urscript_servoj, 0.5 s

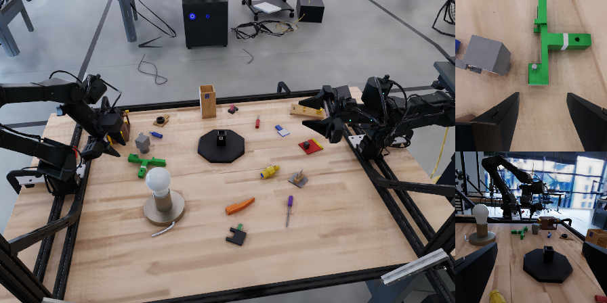R joints 8 1 1 0 17 -4, 22 -226 193, 18 98 1, 98 -18 8, 80. L joints 59 55 26 -49 26 74, 101 318 61, -5 -46 -88, -95 28 -10, 43. Camera -659 95 726, 72 -11 -69, -15 -99 0
servoj([0.1334, 0.0204, 0.0119, 0.0070, 0.2991, -0.0690]) # right
rq_move(0) # right
servoj([1.0337, 0.9547, 0.4595, -0.8478, 0.4452, 1.2862]) # left
rq_move(117) # left

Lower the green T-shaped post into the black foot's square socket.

servoj([0.9202, 1.0405, 0.3796, -0.6301, 0.4168, 1.1563]) # left
